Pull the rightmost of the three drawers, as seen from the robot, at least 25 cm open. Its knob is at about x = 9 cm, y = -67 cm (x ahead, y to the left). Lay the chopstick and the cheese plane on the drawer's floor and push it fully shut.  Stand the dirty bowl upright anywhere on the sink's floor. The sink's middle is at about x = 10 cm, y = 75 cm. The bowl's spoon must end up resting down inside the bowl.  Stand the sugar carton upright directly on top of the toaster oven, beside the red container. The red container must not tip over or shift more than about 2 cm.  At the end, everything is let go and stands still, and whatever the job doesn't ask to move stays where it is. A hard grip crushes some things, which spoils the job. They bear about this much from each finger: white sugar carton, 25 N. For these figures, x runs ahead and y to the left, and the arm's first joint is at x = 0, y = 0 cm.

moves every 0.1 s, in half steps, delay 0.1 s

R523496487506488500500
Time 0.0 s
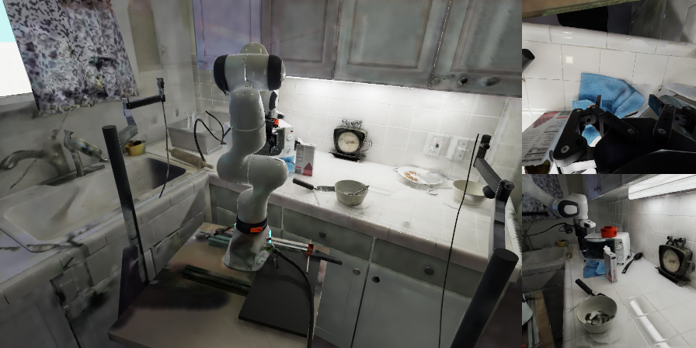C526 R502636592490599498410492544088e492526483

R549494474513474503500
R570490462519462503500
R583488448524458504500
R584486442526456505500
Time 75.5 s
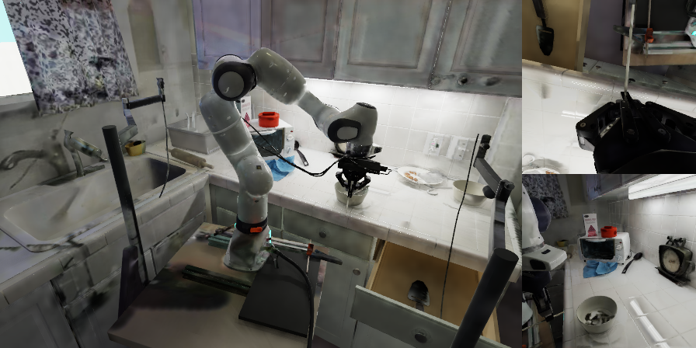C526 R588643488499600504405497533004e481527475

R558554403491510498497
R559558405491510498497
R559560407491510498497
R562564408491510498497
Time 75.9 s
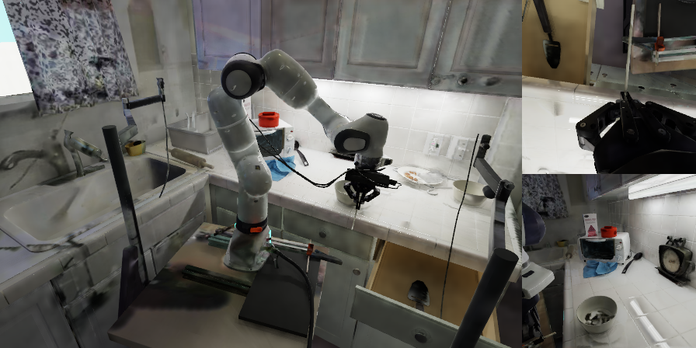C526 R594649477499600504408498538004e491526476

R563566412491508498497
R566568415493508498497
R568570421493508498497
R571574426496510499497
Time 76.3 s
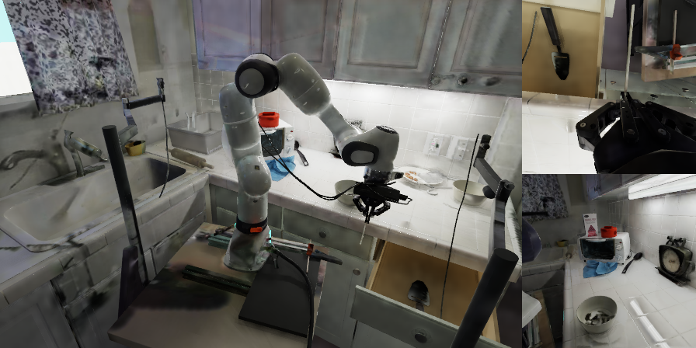C526 R600656467500600503409499541004e501526477

R572576428494510500497
R573582432494508500497
R573584434494508500497
R572590439496506499497
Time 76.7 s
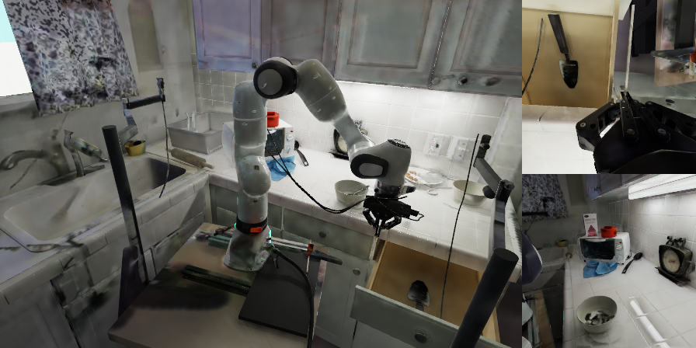C526 R608665459500600502411499546004e515529479

R571592441496506499497
R569596444494506502497
R567598448494506502497
R564604455494504500497
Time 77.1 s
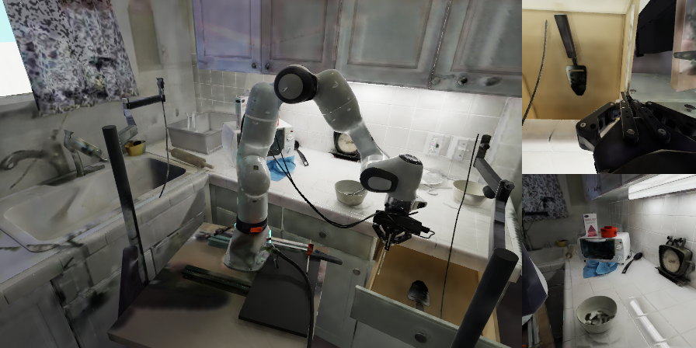C526 R617677452499600502413499549004e532536480

R564608460496504499497
R557612466
R552616469498504501497
R545612475
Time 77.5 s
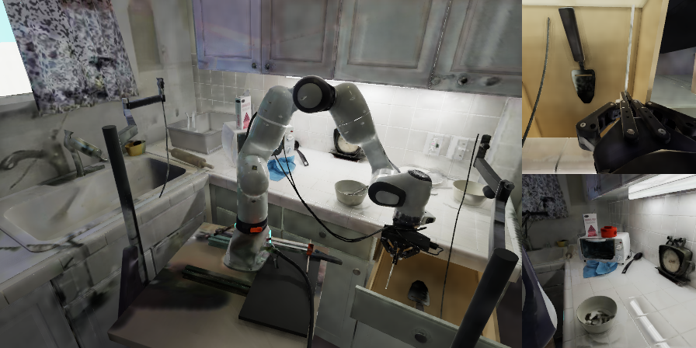C526 R622687449499600501414499551004e543543481

R536606480
R529594484
R522570488
R516560491
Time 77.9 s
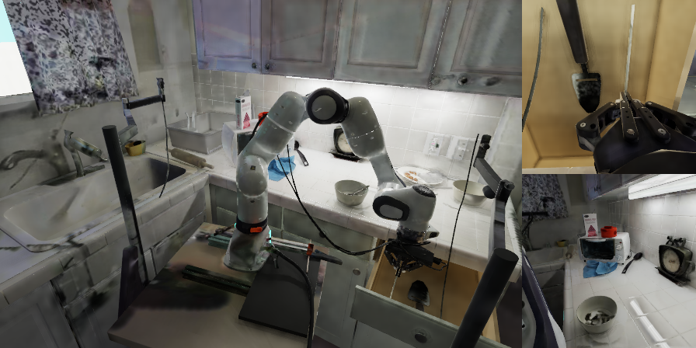C526 R626699446498600501414498551004e552551480

R512552492
R509550495
R507548496
R505548495
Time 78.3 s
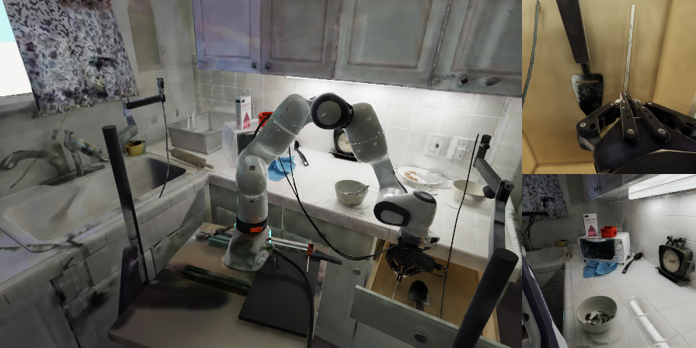C526 R627703446498600500414498551004e554554479

R505546495
R505546495
R505546496
R503540497
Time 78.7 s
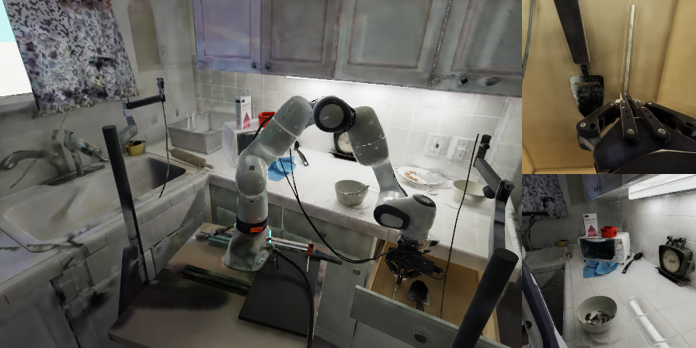C526 R628706446498600500414498551004e556556479

R503534497
R501528498
R501526498
R501524498
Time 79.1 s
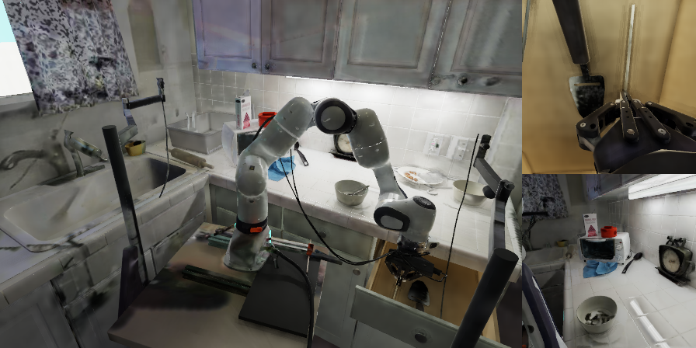C526 R628707446498600500414498551004e557557479

R501524498
R499522498
R499516498
R499510498
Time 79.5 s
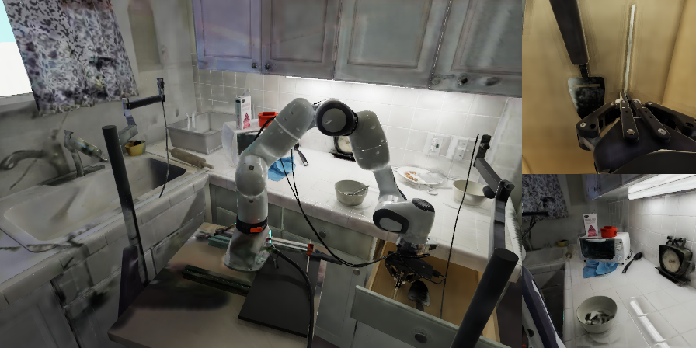C526 R628710446499600500414499551004e558558478

hold
hold
hold
hold
R500500500500502500516
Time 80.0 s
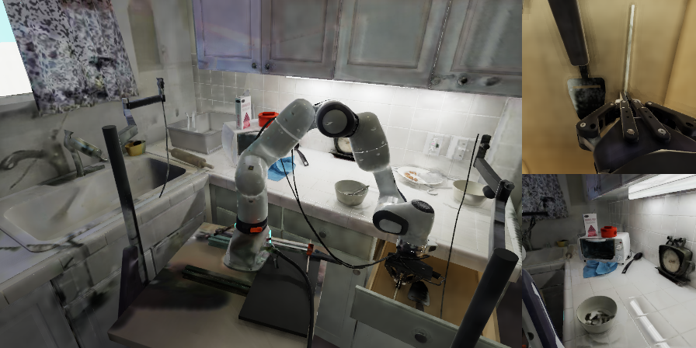C526 R628710445499600500414499551004e558559477

R500498500500502500516
R500498500500500500516
R498498501500500500507
R493452491502506499500
